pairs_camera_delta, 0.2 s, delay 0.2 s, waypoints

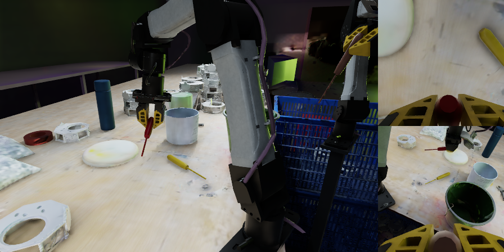R 378 -181 530, -91 39 14, -10 -53 84, 17. L -106 -6 632, -11 95 30, 99 10 5, 17. Camera 342, 0 -94 -35

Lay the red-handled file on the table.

R: position x=+0 y=+0 z=+0 rotation rx=+0.2 ry=+0.6 rz=+0.1 grip=-14 | L: position x=-9 y=+90 z=-21 rotation rx=-15.9 ry=+3.3 rz=-3.9 grip=-16
